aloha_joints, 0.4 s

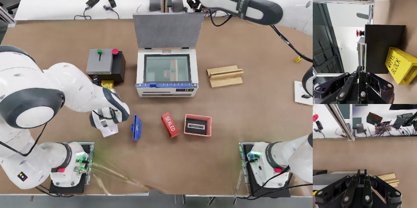R joints 31 26 2 -75 -12 114 38, 655 -154 357, 26 -1 -97, -3 -100 0, 15. L joints -43 27 -8 -156 107 86 -93, 425 403 127, 94 34 1, 1 0 -100, 1. Camera -14 35 938, 32 2 -95, 0 -100 -2
[-0.755, 0.478, -0.141, -2.721, 1.873, 1.495, -1.621, 0.01, 0.546, 0.450, 0.036, -1.304, -0.202, 1.988, 0.667, 0.18]

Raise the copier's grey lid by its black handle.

[-0.755, 0.478, -0.141, -2.721, 1.874, 1.495, -1.621, 0.01, 0.519, 0.535, 0.045, -1.196, -0.170, 1.949, 0.606, 0.00]
